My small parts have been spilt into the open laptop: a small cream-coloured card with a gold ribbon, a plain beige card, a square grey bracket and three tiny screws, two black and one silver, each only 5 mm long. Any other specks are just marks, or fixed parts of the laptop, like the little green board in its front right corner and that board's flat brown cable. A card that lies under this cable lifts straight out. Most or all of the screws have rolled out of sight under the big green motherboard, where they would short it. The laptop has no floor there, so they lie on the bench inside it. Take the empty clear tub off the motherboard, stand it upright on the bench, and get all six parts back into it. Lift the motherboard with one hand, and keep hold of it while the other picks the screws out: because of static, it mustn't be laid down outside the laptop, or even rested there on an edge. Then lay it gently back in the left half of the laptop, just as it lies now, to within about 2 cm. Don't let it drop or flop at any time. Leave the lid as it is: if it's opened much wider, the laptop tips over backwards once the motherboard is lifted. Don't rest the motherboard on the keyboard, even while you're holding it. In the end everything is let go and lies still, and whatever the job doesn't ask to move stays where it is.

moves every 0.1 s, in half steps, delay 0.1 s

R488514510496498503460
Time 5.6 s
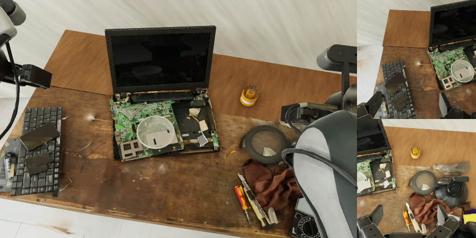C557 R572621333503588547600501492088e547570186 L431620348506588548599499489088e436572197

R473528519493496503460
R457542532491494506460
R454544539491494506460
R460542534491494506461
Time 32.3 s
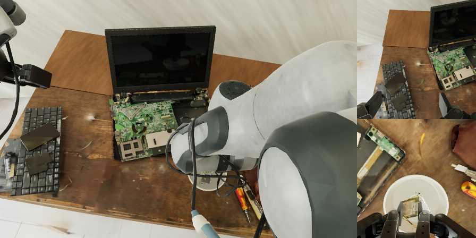C557 R535704343500600499570499429026e543547273 L431620348506588548599499489088e436572197

R499514494
R500516498
R498516500
R498514500
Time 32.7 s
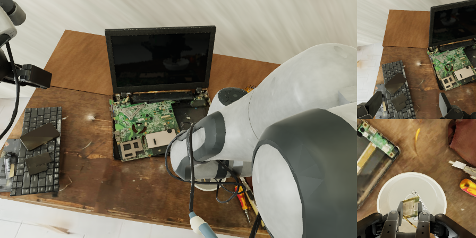C557 R535707342500600499570499429026e542548274 L431620348506588548599499489088e436572197

R500514500
R500512500
R500508500
R498502502
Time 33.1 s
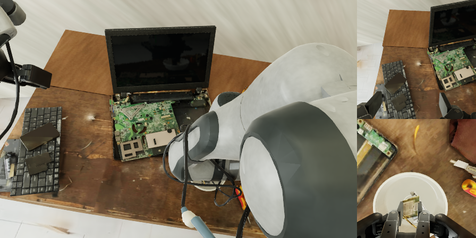C557 R535710341500600499570499429026e540549276 L431620348506588548599499489088e436572197

hold
hold
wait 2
R498498500500502500524
R500498500500502500524
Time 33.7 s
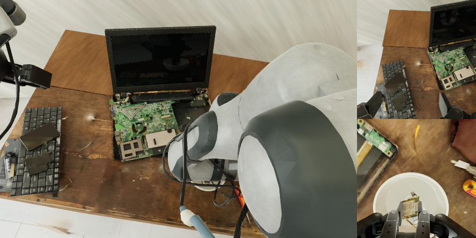C557 R535709341500600499570499428030e540549277 L431620348506588548599499489088e436572197

R500498500500500500524
R500498500500500500516
R499478504500500500507
R499458506
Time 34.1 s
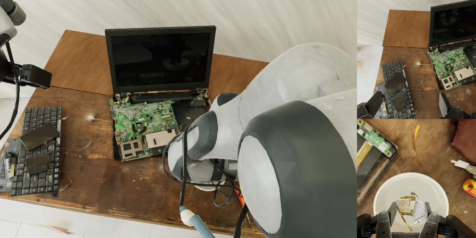C557 R535709342500600500570500428051e541549275 L431620348506588548599499489088e436572197

R498454531500508500500
R500466553500516500500
R499484561498514498500
R497494562498514500500
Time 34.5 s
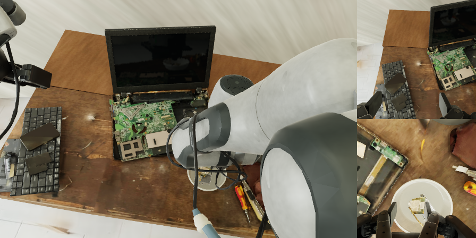C557 R535701352500600500563500422051e542548275 L431620348506588548599499489088e436572197

R496500566500516500500
R497504570500516500500
R495506572498516498500
R495502572498518500500
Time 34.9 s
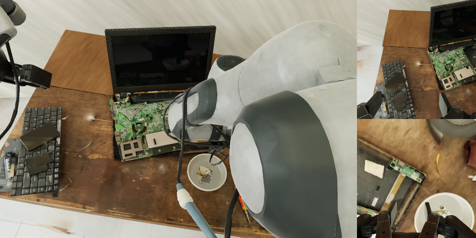C557 R534701366500600500553500415051e538552283 L431620348506588548599499489088e436572197

R497502570498518500500
R495510562500514500500
R496514554500512500500
R496514543500510500500
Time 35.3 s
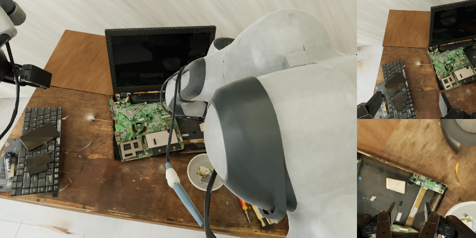C557 R534702377500600500545500410051e535557289 L431620348506588548599499489088e436572197

R498510535498508500500
R499506529498508500500
R499504516
R500508508
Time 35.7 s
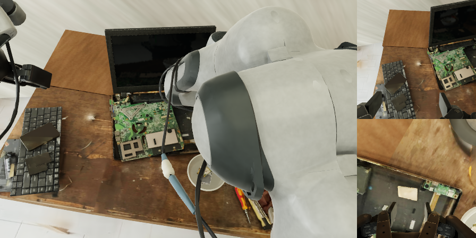C557 R534704383500600499540499408051e533560294 L431620348506588548599499489088e436572197

R499512504
R499516506
R500516508
R500514508502502500500
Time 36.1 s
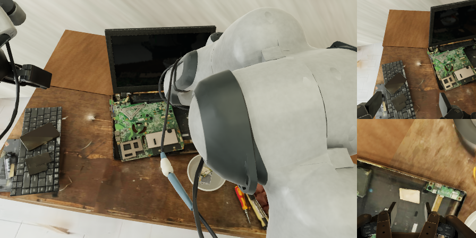C557 R533707384500600499540499408051e533562296 L431620348506588548599499489088e436572197

R500514508
R499510506
R499506504
hold
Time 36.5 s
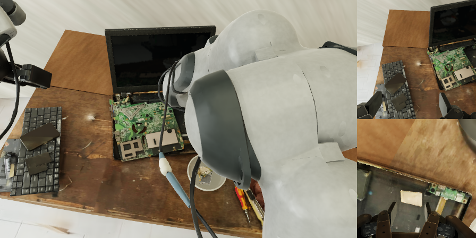C557 R533708385500600500539500408051e532563297 L431620348506588548599499489088e436572197

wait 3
R502506498
R502512498
R502512498
R500512500
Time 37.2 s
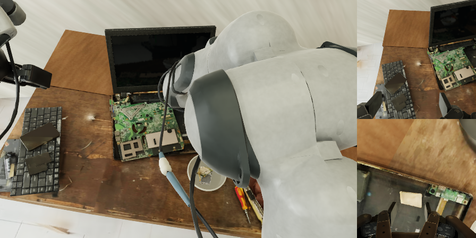C557 R534710384500600500539500408051e532564298 L431620348506588548599499489088e436572197

R500512498
R502512500
R502510500
R500506502
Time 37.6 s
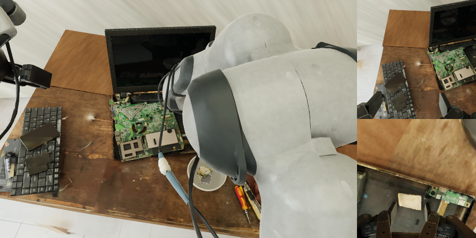C557 R534712384500600500539500408051e531565299 L431620348506588548599499489088e436572197

R498506500
R500508502
R500508502
R500510500
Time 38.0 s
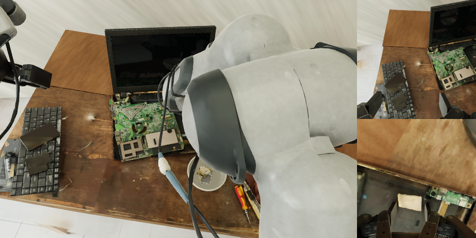C557 R534713384500600500539500408051e531565300 L431620348506588548599499489088e436572197

R500500500
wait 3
R500498500500500500460
R500498500500500500460
R500498498500500500460
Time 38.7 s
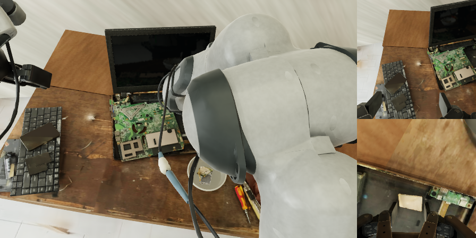C557 R533712385500600500539501408038e532565300 L431620348506588548599499489088e436572197

R501500494498500500463
R503502493498500500467
R503502493498500500467
R501502496498500500467
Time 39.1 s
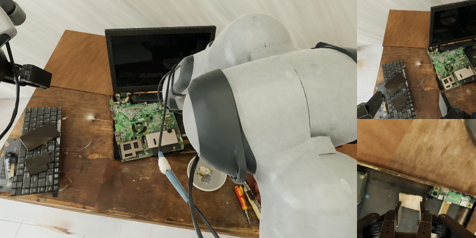C557 R533712385499600500539500408033e532565299 L431620348506588548599499489088e436572197

R501502496
R501502496
R501502496
R501502496
R501502496
R501480496 L511514504497488496475
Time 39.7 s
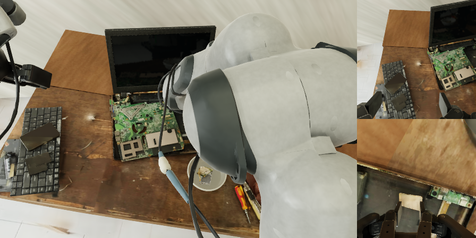C557 R533712385499600500539500408033e532564298 L431620348506588547599498490087e437571198

R501460496 L524530508495476495475
R505442475502494500490 L531540513495472495478
R508442454502490498490 L529536515495472495489
R508458448500490498490 L522526510495478495500
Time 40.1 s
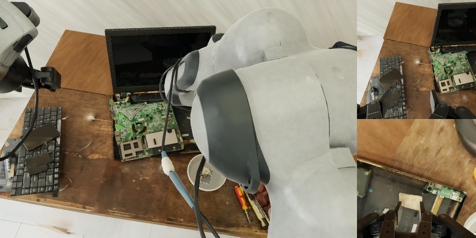C557 R534703378499600499543500410033e535559292 L437627350501590545599494509063e440568200

R509476450502488500490 L522526510495478497500
R511490441500486500490 L522528510497476494500
R513496428502484500490 L524530510495476495500
R511492431502484500490 L525532512495476495500
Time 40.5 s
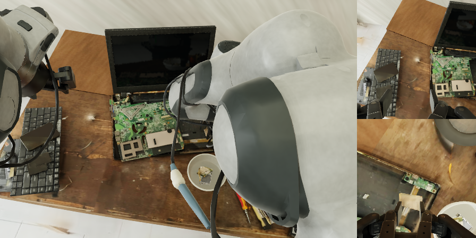C557 R536701367499600499551499414033e538553284 L441632351498591542597491524063e443565204

R510492433502484500490 L525530512495476495500
R512496433502484500490 L525528512497476494500
R512496433502484500490 L529530511495474495500
R511498431502484500490 L531534513495470495500
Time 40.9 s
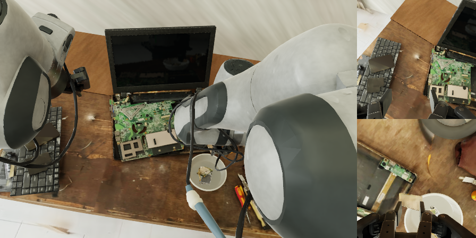C557 R538701351500600499562499422033e543548275 L447639353494593537589488544063e447561210

R509498450502488500490 L525528512495478495500
R506510464502492500490 L525530514495476495500
R505522473500492500490 L531536513495468493500
R503528485 L542548517493464493500
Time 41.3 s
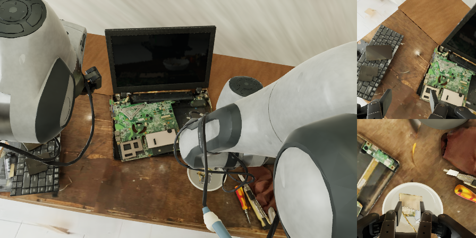C557 R540703344500600499567499426033e545547272 L452645354492594533579486560063e451557217

R500526498 L538546519492466491500
R497520507 L536544516492466491500
R499518504 L539542515493464493500
R499510504 L539544515493464493500
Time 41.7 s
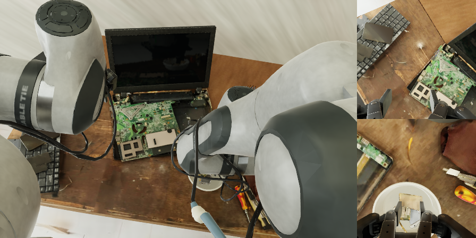C557 R540708343500600499568499426033e543548275 L461656357490597524557486581063e456551231

R499502504 L538544517492464491500
R499498504 L538546517494466491500
L540546517495466493500e516488566
L541546515493464493500
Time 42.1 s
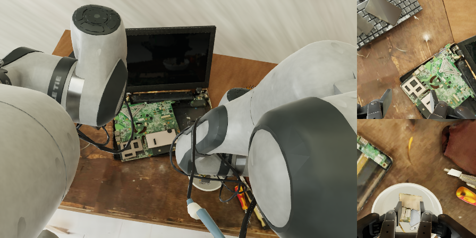C557 R540708343500600499568499426033e542549276 L469665360490598517533488593063e458548244

L542548517492464491500
L542552519492466491500
L540554517494466491500
L542556517492466491500
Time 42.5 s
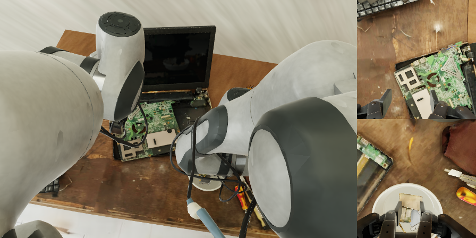C557 R540708343500600499568500426033e542549276 L477676363494599509507492599063e456546261

L540558517493466493500
L527538515495480497500
L521534512497486496500
L513524506500486498500
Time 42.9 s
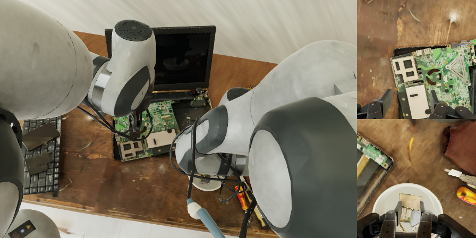C557 R540708344500600499568500426033e542549276 L482684365495600504491495599063e444546279

L530536509499484494500
L514526512497488496500
L518532507497488496500
L518538511498486498500
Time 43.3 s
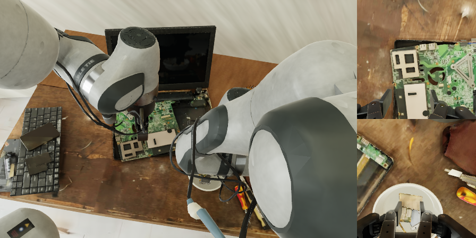C557 R540708343500600499568500426033e542549276 L485690366499600502482498598063e432550291

L526548507500490500500
L524552508498492498500e501530559
L508540513500492498500e511520537
L509526506500494500500
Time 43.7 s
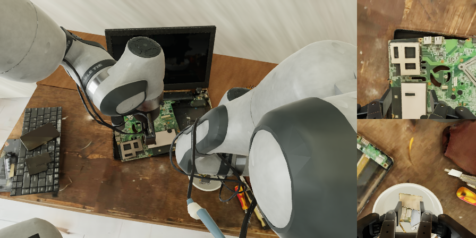C557 R540708343500600499568500426033e542549276 L488699367499600501475499597063e430554301

L513520502
L505520505
L503520506e518506511
L507518503e527502505
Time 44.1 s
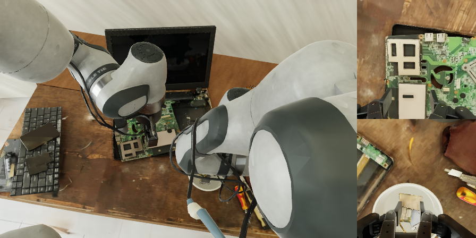C557 R540708343500600499568500426033e542549276 L490703367499600501474499597063e433556304

L508514500
L503512504
L499514506
L503510504e513502504
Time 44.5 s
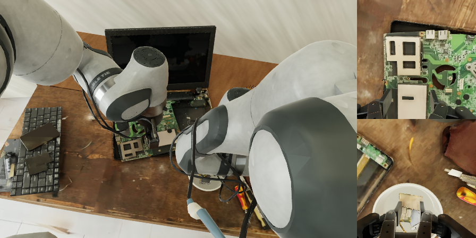C557 R540708343500600499568500426033e542549276 L491706368499600501474499597063e436557305

L504504501e516498497
hold
hold
L496502501
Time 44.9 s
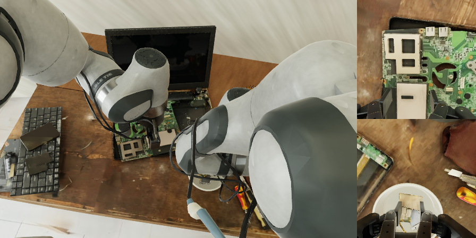C557 R540708343500600499568500426033e542549276 L491706368499600501474499597063e437557305

hold
hold
hold
R500500500500500500514 L502506500
R500500500500500500514 L502512502
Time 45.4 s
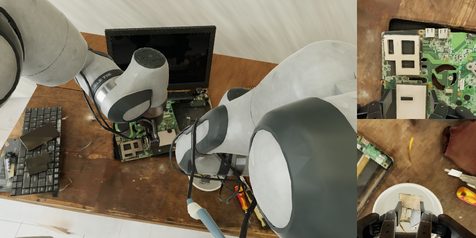C557 R540708343500600499568500426033e542549276 L491707368499600501474499597063e437557306

R500500500500500500514 L504512501500502500500
R500500500500500500508 L505512503e519504503
L503512504e524500499
L502510502
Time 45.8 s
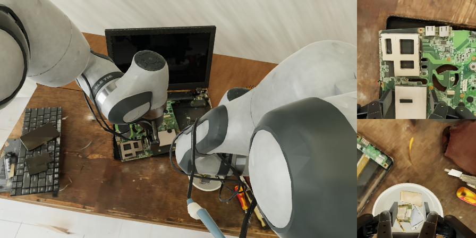C557 R540708343500600499568500426047e542549276 L492710368499600501475499597063e438558307

L500506500
L496506503
L500508502
L502508502e520500498
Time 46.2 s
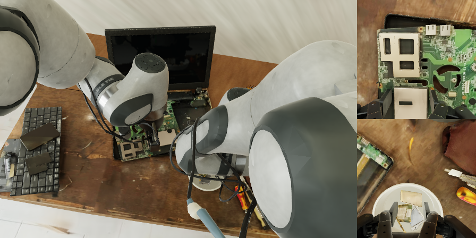C557 R540708343500600499568500426047e542549276 L491711368499600501475499597063e441559307

L502506502e524498496
L500500500
hold
hold
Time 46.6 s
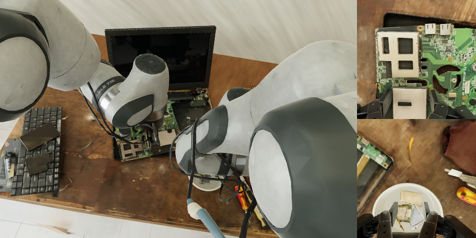C557 R540708343500600499568500426047e542549276 L492711368499600501475499597063e443559307

hold
hold
Le485502507
L500498498500500500460
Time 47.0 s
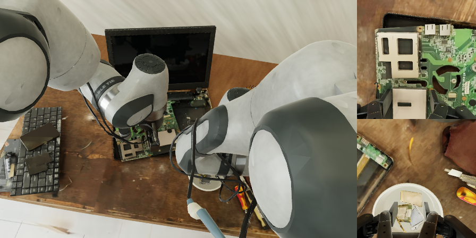C557 R540708343500600499568500426047e542549276 L492711368499600501475499597063e443558307

L498496500500500500460e509496494
L500498500500500500460e521496490
L504500497498500500460
L502502500500500500460
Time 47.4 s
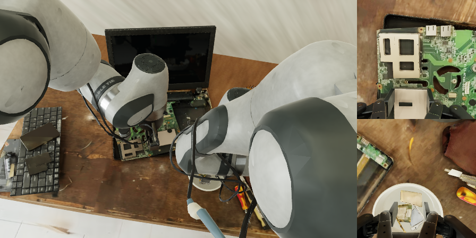C557 R540708343500600499568500426047e542549276 L492711368499600501475499597053e444558306

L498502502500498500460
hold
L498480502
L498460502
R500484500 L492440500
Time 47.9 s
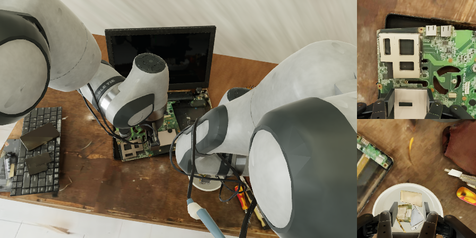C557 R540708343500600499568500426047e543548275 L491708368499600501475499597053e443556304

R500468500 L485436495
R500456498 L461454485
R498458498500498500500 L442466482
R498478500 L455482488
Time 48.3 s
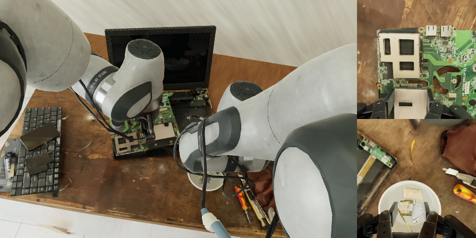C557 R539700344499600500568501427047e546546270 L484699366499600500475499597053e442551294

R494484503498494498500 L459490489
R489482504498492498500 L455496486
R487476508500492498500 L436494484
R478476510500486500500 L434492484
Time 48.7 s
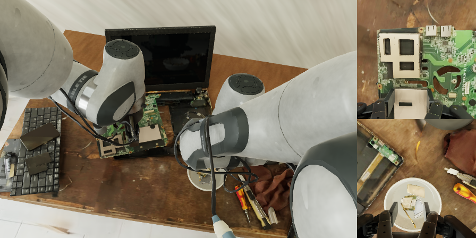C557 R537696345499600500572500430047e547545266 L473698363499600500474499597053e440548288

R470482516500478498500 L442494482
R467484518498480498500 L442496484
R467492520498478498500 L437496488
R468500522500474500500 L438494485
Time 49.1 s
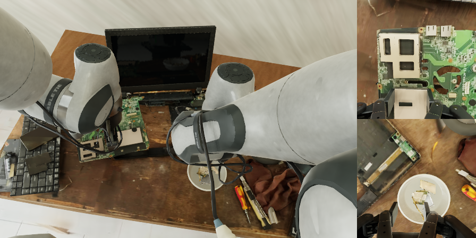C557 R531693348500600499582500443047e547545265 L461698359499600500475499597053e440546282

R465502521500478500500 L442496484
R463500521500478500500 L438496485
R463500521500474498500 L438496485
R465500521498476498500 L439496487
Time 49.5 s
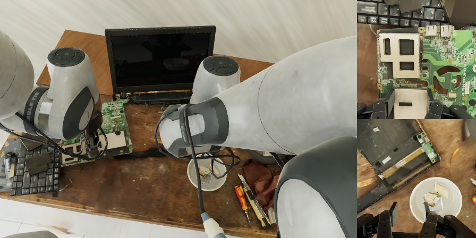C557 R523692352500600500591500459047e544546268 L448698355499600500475500597053e439545278

R465504521498478500500 L438494485
R464500523500476500500 L438496485
R465500521500478500500 L438496485
R457502522498472498500 L445496488
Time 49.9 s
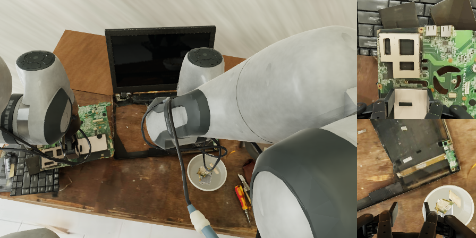C557 R515692356500600500597500475047e540548272 L435698351499600500474500597053e438544275

R457502529498468498500 L454494492
R465502521500480500500 L471494495
R472502515500484500500 L490496500
R478500514500480500500 L505496503
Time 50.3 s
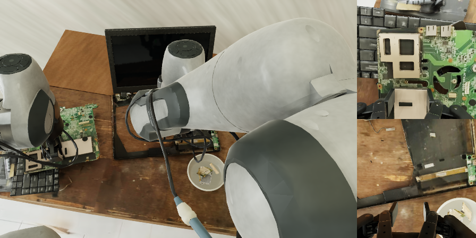C557 R508692360500600500600500493047e536549275 L429697350499600500475499597053e437544273

R469500520500480500500 L503496504
R478504514498486498500 L499496504
R486504511498490498500 L499496504
R487500508500490500500 L499496504
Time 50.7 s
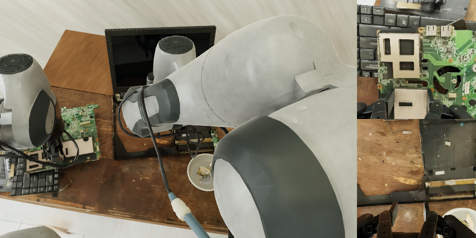C557 R503692363500600500600500505047e534550277 L429697350499600500475499597053e438544273

R485500509500490500500 L499496504
R487504508500492500500 L501496504
R488504510500492498500
R488502510500492498500
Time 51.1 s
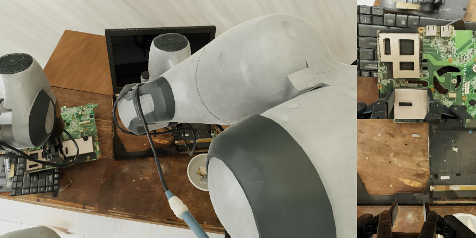C557 R500692365500600500599500511047e534551278 L429697350499600501475499597053e438544273

R491500506
R498502502
R502504500
hold
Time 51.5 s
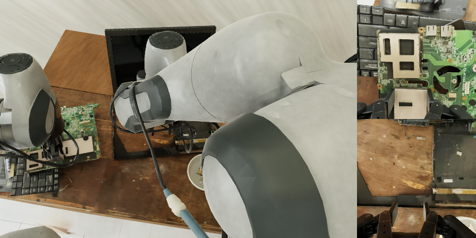C557 R499692365500600500599500513047e533551279 L429697350499600501475499597053e438544273

hold
hold
hold
hold
hold
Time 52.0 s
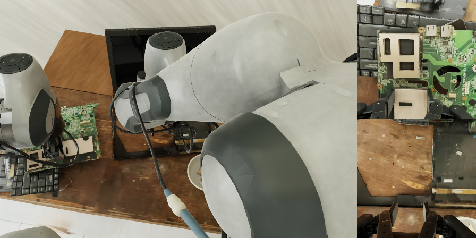C557 R499692365500600500599500513047e532552280 L429697350499600501475499597053e438544273

hold
R488508514500500500473
R477516529500502500473
R461526544498506500476
R454530547498506500486
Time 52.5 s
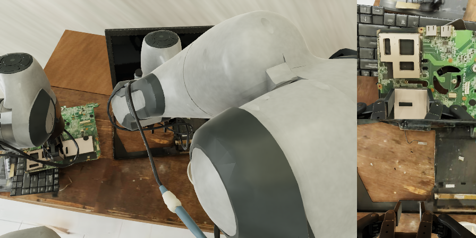C557 R496695370501600500599499511025e530555283 L429697350499600501475499597053e438544273

R461524542498506502495
R467526533
R476526525498504500500
R476526525
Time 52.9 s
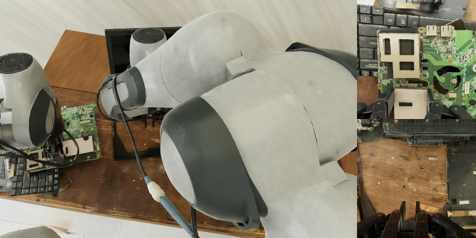C557 R488702378501600500600499508020e524562291 L429697350499600501475499597053e438544273

R480522522500502500500
R485514515
R489512506500502502500
R493514503
